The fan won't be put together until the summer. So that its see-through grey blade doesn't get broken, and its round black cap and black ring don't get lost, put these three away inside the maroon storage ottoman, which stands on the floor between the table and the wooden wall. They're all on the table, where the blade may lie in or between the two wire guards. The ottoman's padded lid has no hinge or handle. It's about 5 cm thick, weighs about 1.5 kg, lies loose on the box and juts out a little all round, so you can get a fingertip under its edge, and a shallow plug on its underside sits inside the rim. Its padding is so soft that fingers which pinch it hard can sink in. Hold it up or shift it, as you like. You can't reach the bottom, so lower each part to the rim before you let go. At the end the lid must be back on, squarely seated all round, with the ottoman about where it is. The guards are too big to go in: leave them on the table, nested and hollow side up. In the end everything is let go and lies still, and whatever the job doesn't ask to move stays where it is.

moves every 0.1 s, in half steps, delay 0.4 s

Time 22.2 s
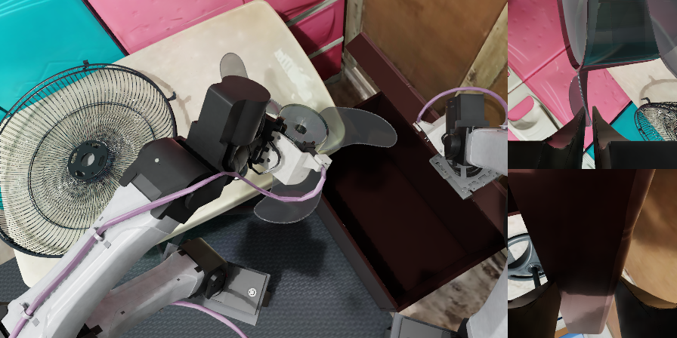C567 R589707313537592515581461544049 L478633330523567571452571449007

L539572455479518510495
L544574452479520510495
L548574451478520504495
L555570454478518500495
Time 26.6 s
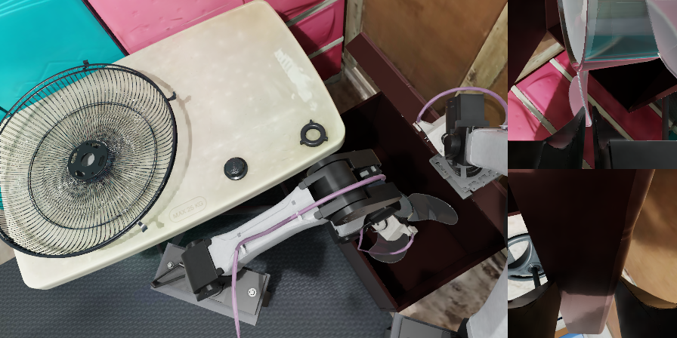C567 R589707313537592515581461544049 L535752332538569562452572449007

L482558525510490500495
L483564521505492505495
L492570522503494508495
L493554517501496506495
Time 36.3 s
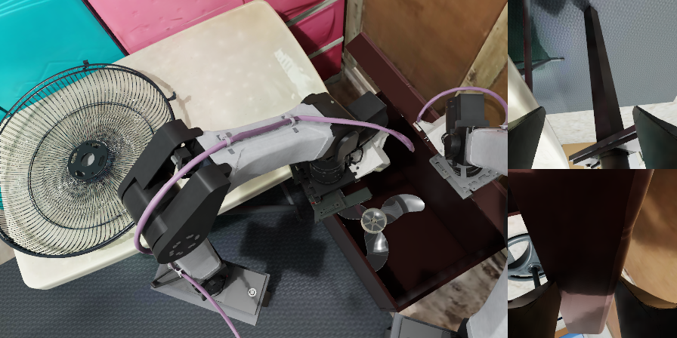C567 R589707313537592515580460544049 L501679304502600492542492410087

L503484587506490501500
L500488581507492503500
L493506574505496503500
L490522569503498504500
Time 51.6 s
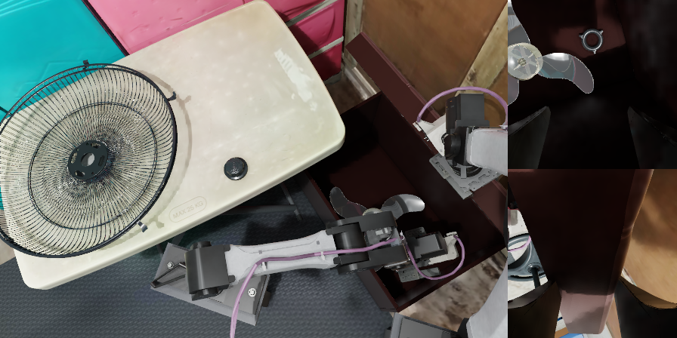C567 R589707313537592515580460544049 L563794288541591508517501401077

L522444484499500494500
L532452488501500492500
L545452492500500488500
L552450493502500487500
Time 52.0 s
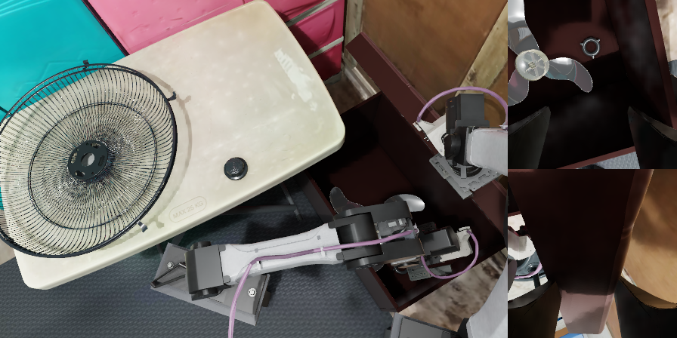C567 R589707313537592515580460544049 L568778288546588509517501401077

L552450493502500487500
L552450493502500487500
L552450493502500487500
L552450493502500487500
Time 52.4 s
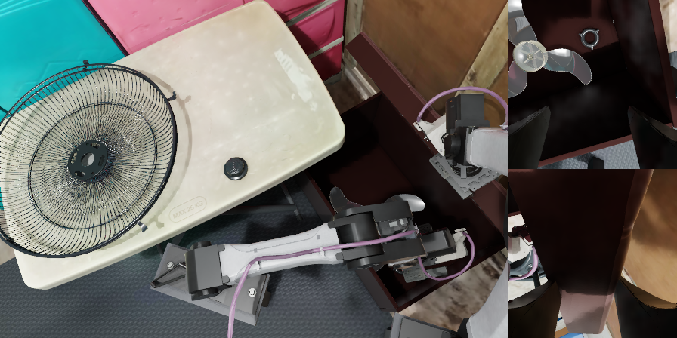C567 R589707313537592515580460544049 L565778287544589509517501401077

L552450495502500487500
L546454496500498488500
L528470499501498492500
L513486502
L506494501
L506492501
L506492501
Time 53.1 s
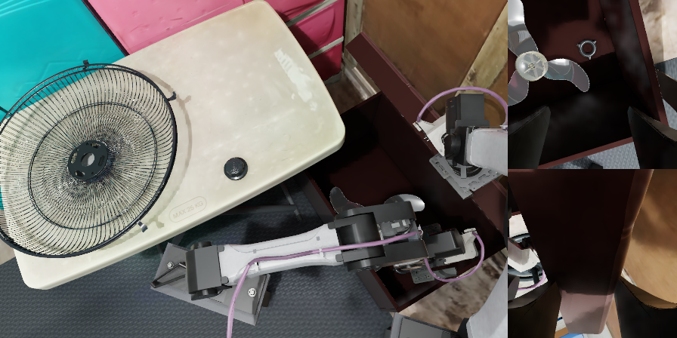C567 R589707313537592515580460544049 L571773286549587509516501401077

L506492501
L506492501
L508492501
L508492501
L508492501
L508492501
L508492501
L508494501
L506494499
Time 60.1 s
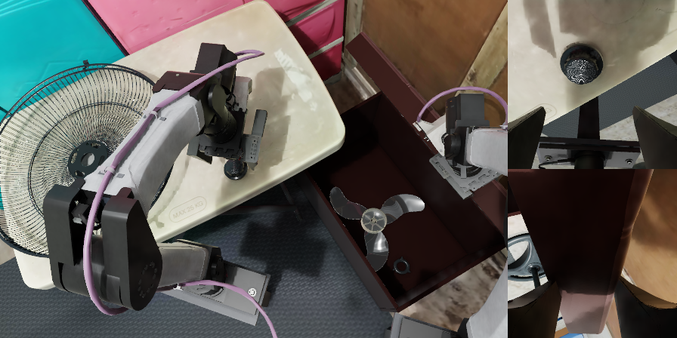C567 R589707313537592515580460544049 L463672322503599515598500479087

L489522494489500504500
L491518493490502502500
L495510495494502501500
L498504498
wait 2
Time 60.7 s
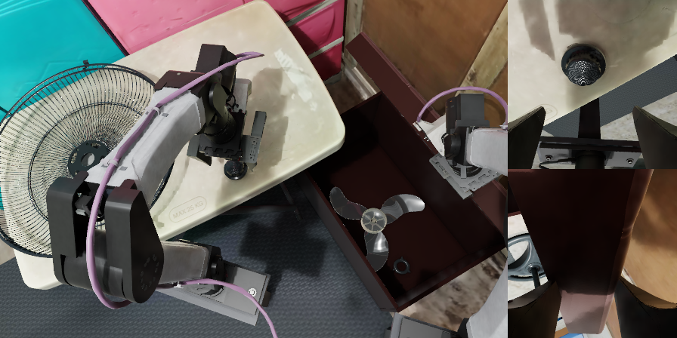C567 R589707313537592515580460544049 L461674321502599512598500480087

L500514500
L499524504
L499546506
L497560507
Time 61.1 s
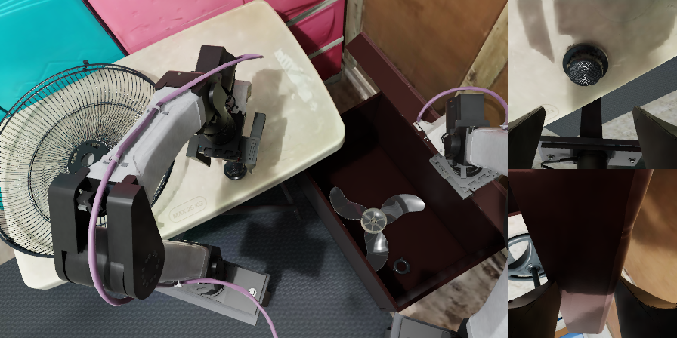C567 R589707313537592515580460544049 L461674321502599511598500479087

L496564501
L497560496
L499542496
L499528496
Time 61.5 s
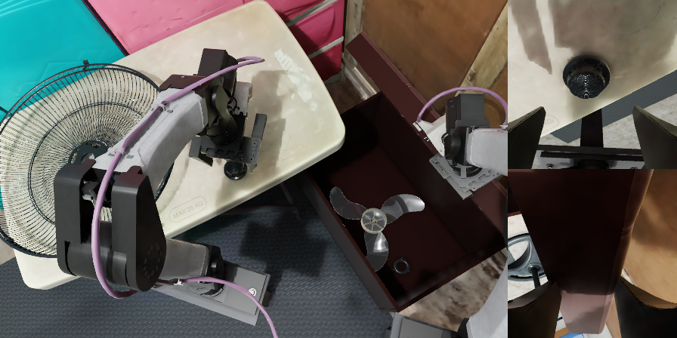C567 R589707313537592515580460544049 L461681323502599512598500479087

L500514498498500500460
L499512496498500500460
L499512492496498501460
L496514489494498501460
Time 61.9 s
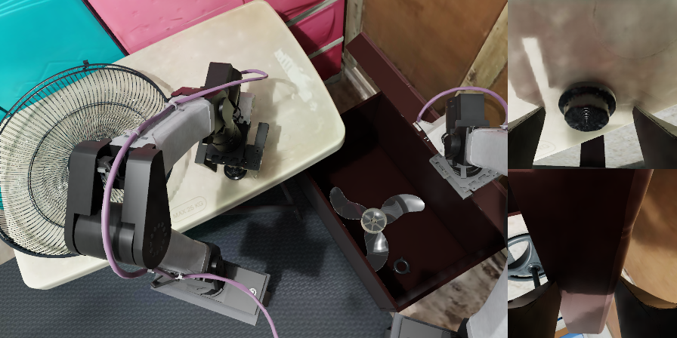C567 R589707313537592515580460544049 L461688323502599511598500479087

L496514489494498503460
L496514489494498503460
L498512488494498501490
L496512489494498501490
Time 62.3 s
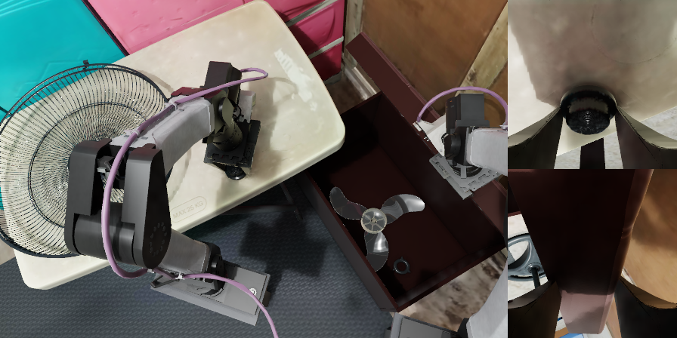C567 R589707313537592515580460544049 L461688324503599513598500479051

L496510489494498501490
L498508488494498501490
L498504488494498501490
L498498488494498501490
L499472484
L503446481
L510408488
L521374506514498498490
L523384514518498497490
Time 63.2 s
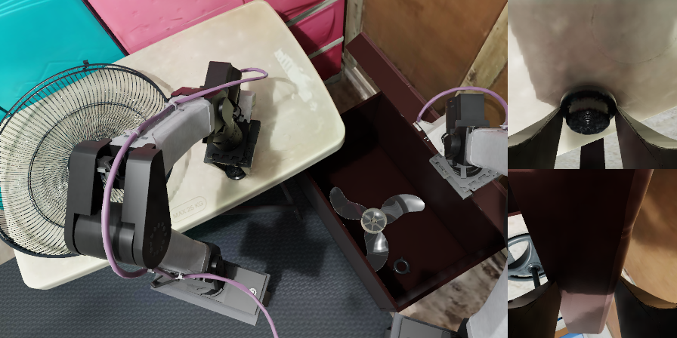C567 R589707313537592515580460544049 L461688323503599510598500479051

L520410513516498497490
L514448510512498498490
L512468510510498498490
L510474510508498499490
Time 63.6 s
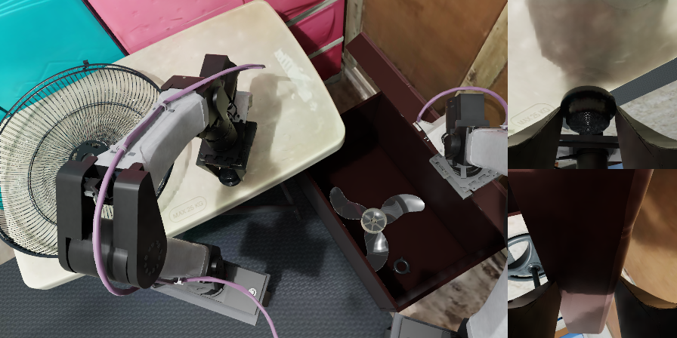C567 R589707313537592515580460544049 L461674318502600506598500478051

L510474508508498499490
L510474510508498499490
L510476510508500499490
L510476510508500499490
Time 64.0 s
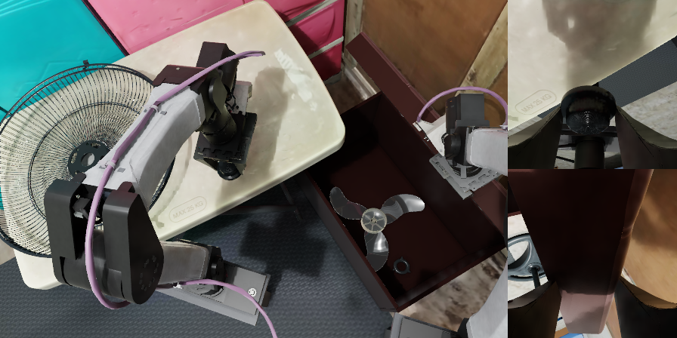C567 R589707313537592515580460544049 L462670318501600507598500479051

L510476510508500497490
L510476510508500497490
L510476510508500497490
L510476510508498497490
L510476510508498497490
L508482509508500499490
L507484505506500499490
L507484505506500499490
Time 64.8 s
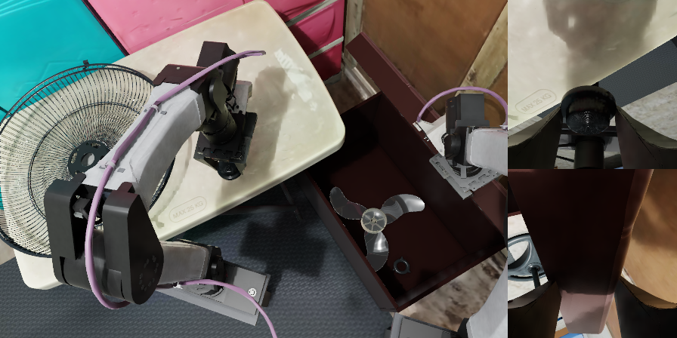C567 R589707313537592515580460544049 L462670318501600508598501479051

L507484505506500499490
L507484505506500499490
L507484505506498499490
L505484505506498499490
L505484505506498497490
L505484505506500499490
L505484505506500499490
L505484505506500499490
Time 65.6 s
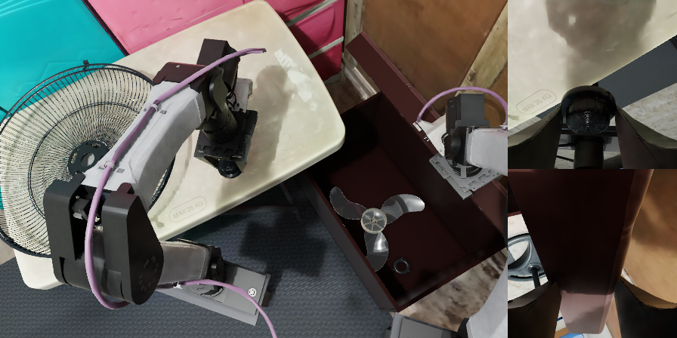C567 R589707313537592515580460544049 L462669319501600508598500479051

L505484505506500499490
L505484505506500499490
L505486505
L503492504
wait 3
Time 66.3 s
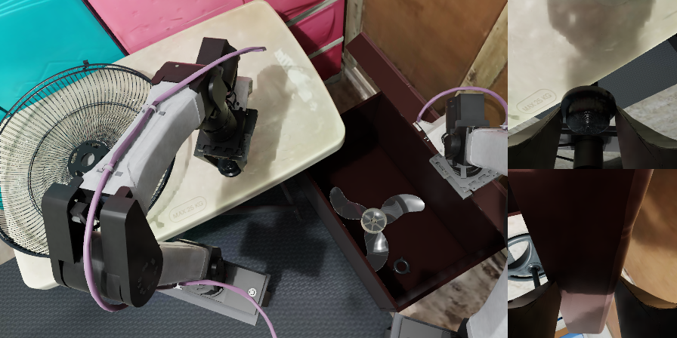C567 R589707313537592515580460544049 L463668319502599510598500479051

L509502494500504498490
L518504489498510498490
L537512477494522499490
L551520467491532497490
L558528458487540498490
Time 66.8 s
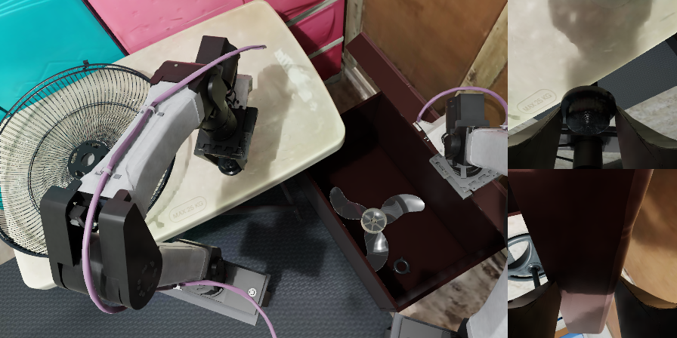C567 R589707313537592515580460544049 L463667319502599511598501479051

L556536448484542501490
L553546442482546501490
L551554440480548503490
L549562443480548503490
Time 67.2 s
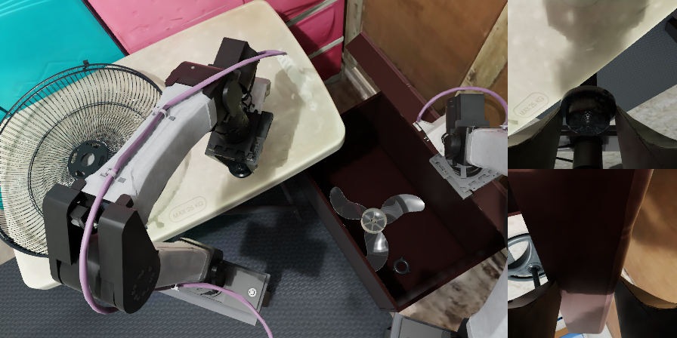C567 R589707313537592515580460544049 L471667317504599511593500464051

L547564441479548506490
L542568440479548508490
L540570438481550507490
L536574439483550509490
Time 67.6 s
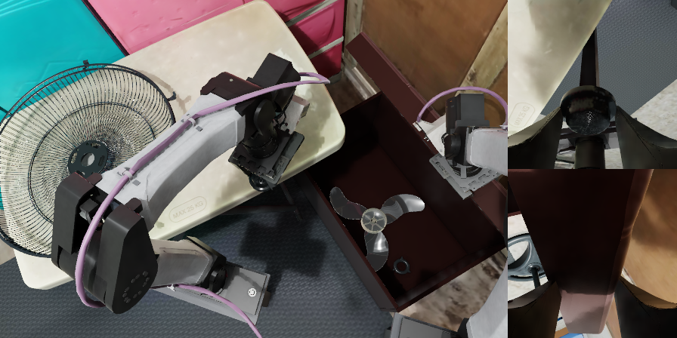C567 R589707313537592515580460544049 L481671310505600506581499442051

L532578438483548509490
L530584438484546511490
L524586439484544511490
L512570451486532511490
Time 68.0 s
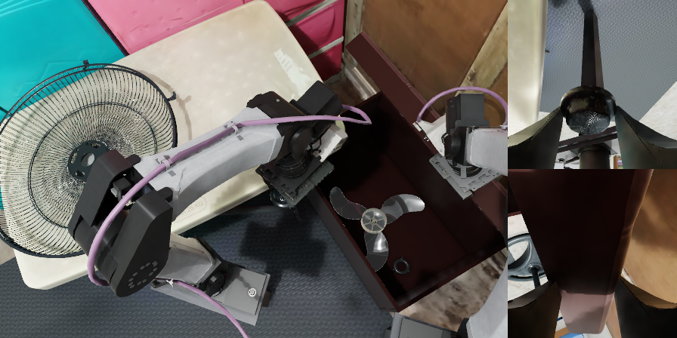C567 R589707313537592515580460544049 L490679302503600500563498423051

L507572456488528510490
L513580457489528508490
L512586453488528510490
L506590452488526512490
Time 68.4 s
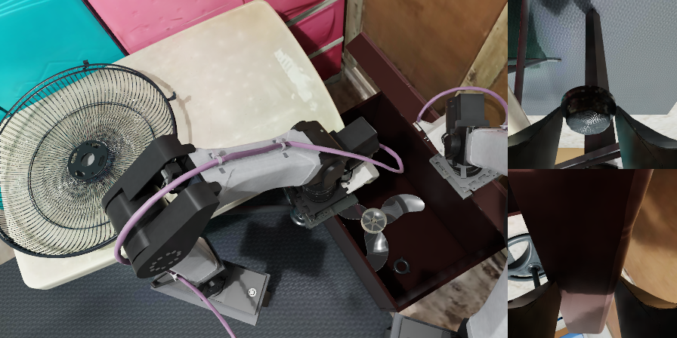C567 R589707313537592515580460544049 L498689296500600497544497410051

L507592458489522508490
L507590460491520508490
L504592463491518508490
L506594464491516508490
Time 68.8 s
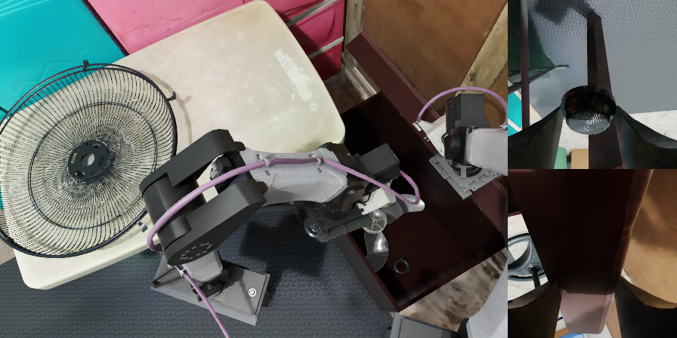C567 R589707313537592515580460544049 L504698292499600496533497406051

L507588470493514505490
L516586475494512503490
L527584479495510497490
L531586482495508497490
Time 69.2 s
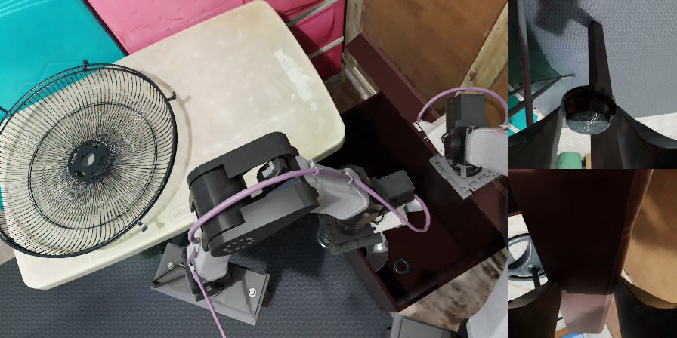C567 R589707313537592515580460544049 L510713288499600496523497403051

L525588481496506499490
L527588481497504496490
L527588481497504494490
L511564484
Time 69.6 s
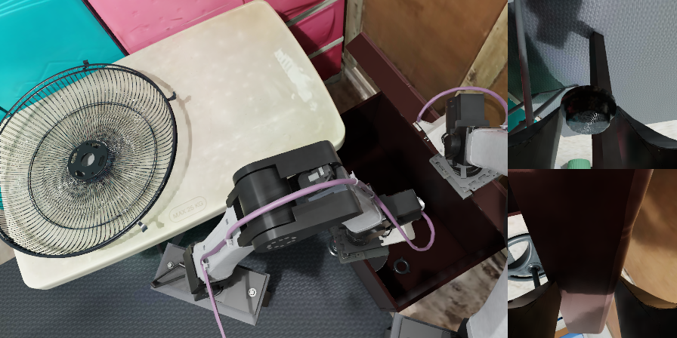C567 R589707313537592515580460544049 L517725286502600497517497401051

L509566484496502499490
L522572486497502496490
L530584485499502494490
L525588481499502494490
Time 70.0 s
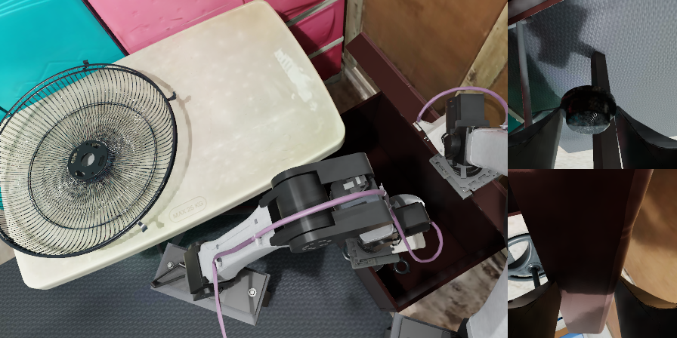C567 R589707313537592515580460544049 L524736285507600499514498401051

L524588484501502492490
L524586486501502492490
L524586488501500492490
L526586487501500492490
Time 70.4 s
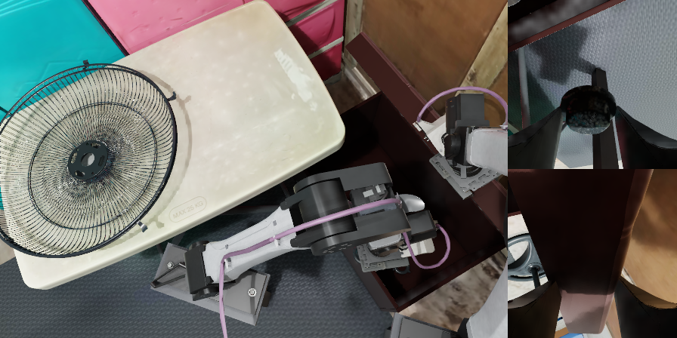C567 R589707313537592515580460544049 L533746284515599500512498401051

L524586488503500491490
L524586488502500489490
L522588488502500487490
L518586489502498487490
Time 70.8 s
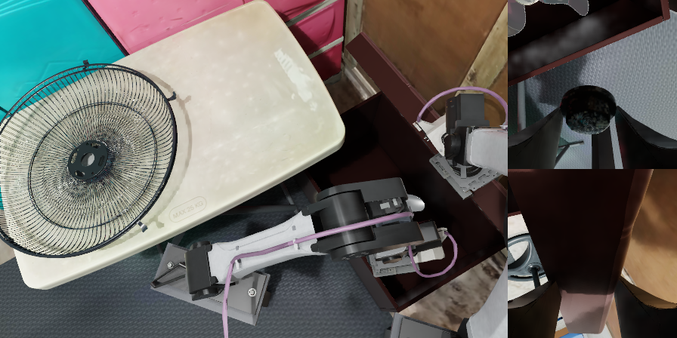C567 R589707313537592515580460544049 L543757283525597502511499401051

L516588489502498487490
L518590489502498486490
L516590489502498486490
L506596489500498490490
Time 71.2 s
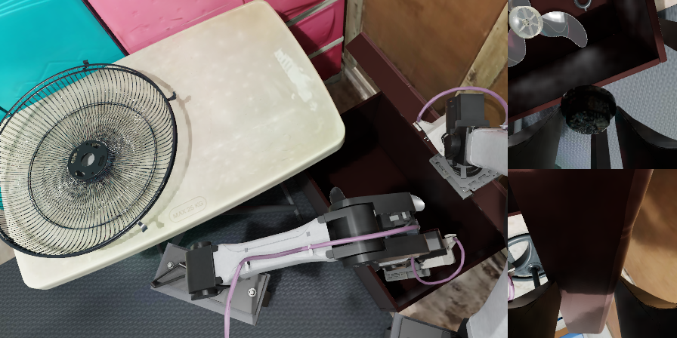C567 R589707313537592515580460544049 L552766282535594503510500401051

L498602490501498492490
L484584493
L471578495
L471574497498498502490
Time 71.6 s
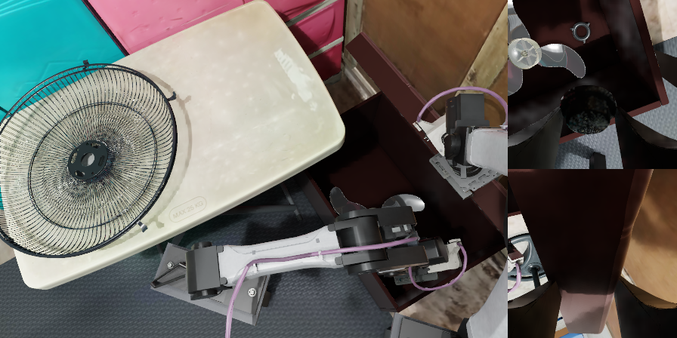C567 R589707313537592515580460544049 L562778281548588506511500401051

L471562497
L462552494
L461536495499500506527
L467524496501500506527
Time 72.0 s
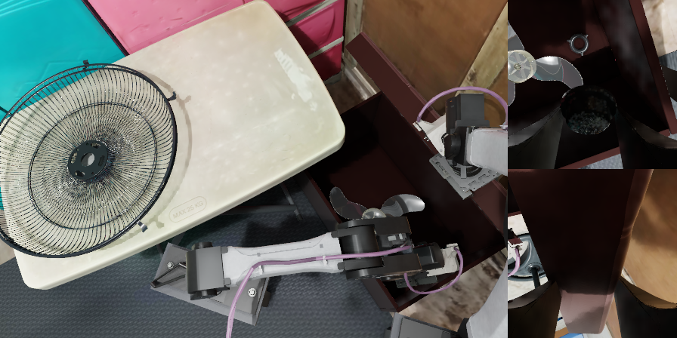C567 R589707313537592515580460544049 L565787280552585506512500401051

L462496494501500506523
L458470491
L456442489
L482412491
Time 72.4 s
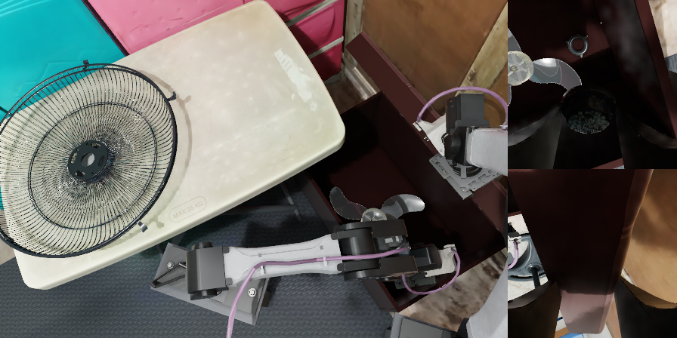C567 R589707313537592515580460544049 L564790280552585506512500401076

L497398492
L499426496
L477440498499500506500
L453444500498500514500
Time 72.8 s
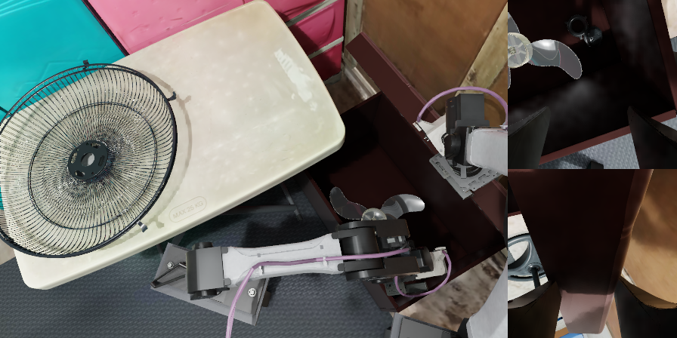C567 R589707313537592515580460544049 L556785279547588506512501401077

L441436500498500521500
L446426505497500519500
L445426510498500521500
L441432510498500521500
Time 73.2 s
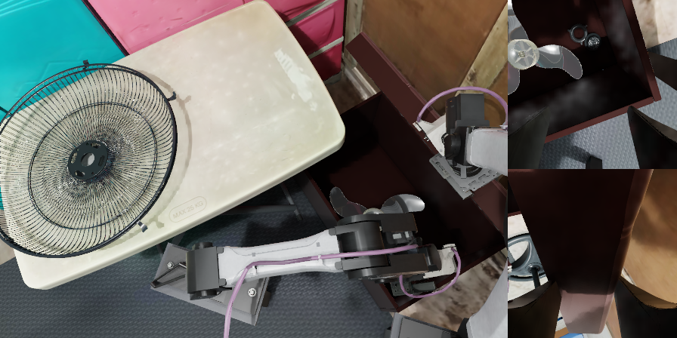C567 R589707313537592515580460544049 L555772278546589506512501401077

L435438513498500521500
L430438516498500521500
L432440516498500521500
L434438516497502519500
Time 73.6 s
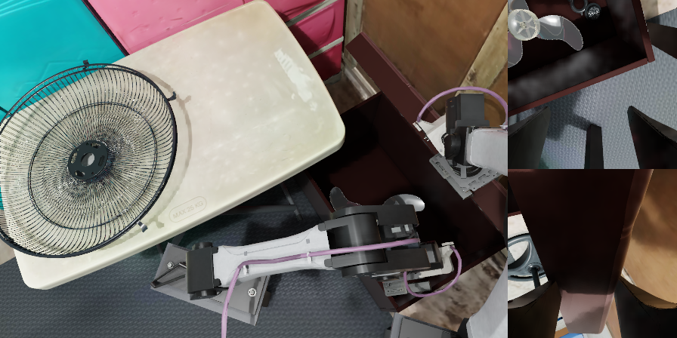C567 R589707313537592515580460544049 L548762277536593505512501401077

L433436514497502519500
L433438514497500517500
L435436511496500515500
L433436512495500515500
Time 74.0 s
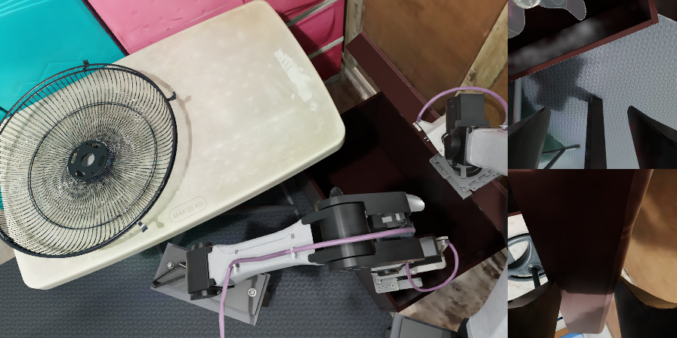C567 R589707313537592515580460544049 L538750279523597504513501401077

L431436510495500515500
L435436511494500513500
L435434509494498513500
L436438507494498511500
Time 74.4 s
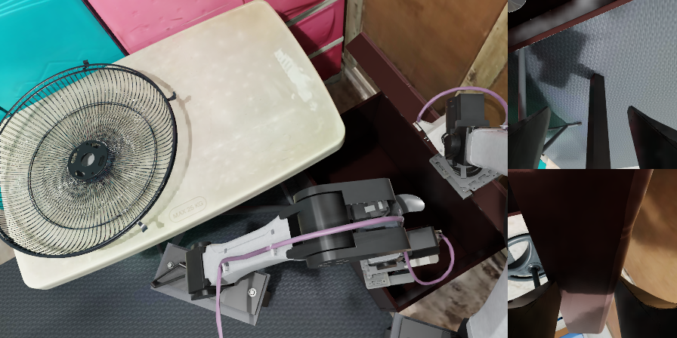C567 R589707313537592515580460544049 L529738280514599503514502401077

L438436507493498509500
L436436507493496509500
L439440509493496509500
L441440510493494507500
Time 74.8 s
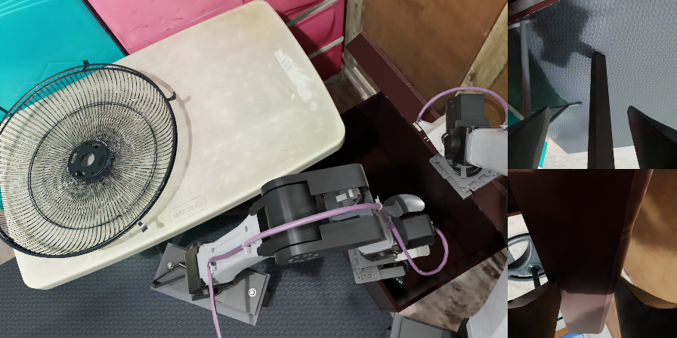C567 R589707313537592515580460544049 L522726282507600503516502401077

L441438512493492505500
L441438512493490505500
L444438516494488501500
L444438518496484499500
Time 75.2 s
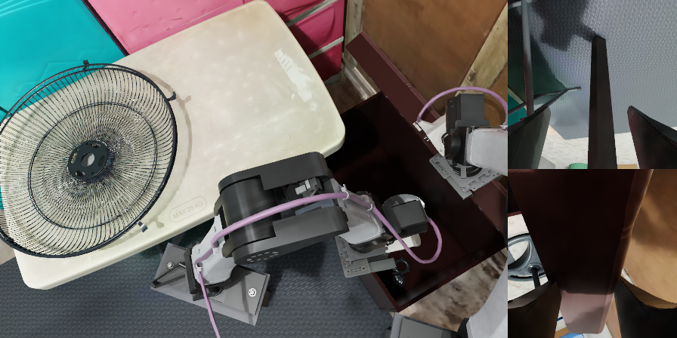C567 R589707313537592515580460544049 L515714284503600502519501402077

L445440520496482499500
L450442525495480497500
L450444529497476496500
L456450530497476494500
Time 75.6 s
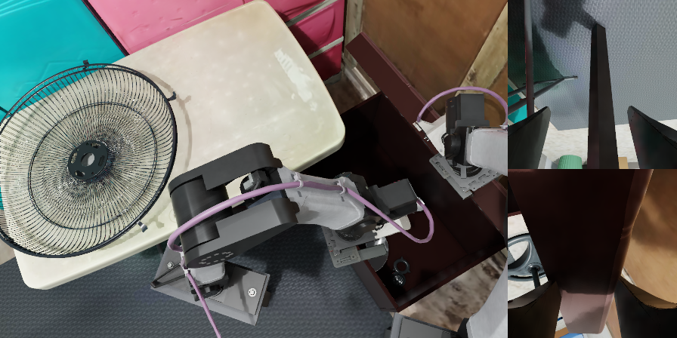C567 R589707313537592515580460544049 L508701287502600502527501404077

L461450535500474490500
L467448542502470487500
L474456537502474489500
R498502498 L479456542504472487500
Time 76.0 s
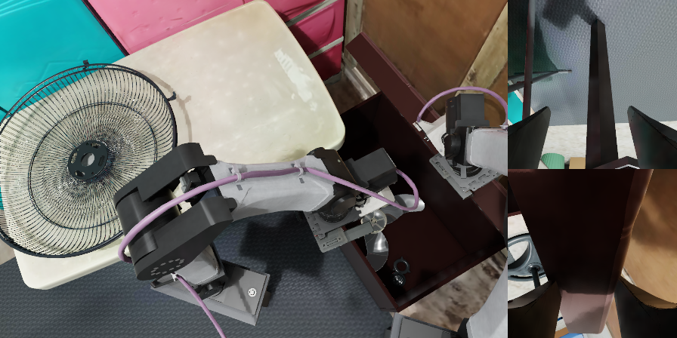C567 R589707313537592515580460544049 L501690293504600503539501408077

R493504495502500498500 L476452549506468487500
R491506495 L479460542504472487500
R481512487503500493500 L480458546508470486500
R471518483504500489500 L472458548508468488500
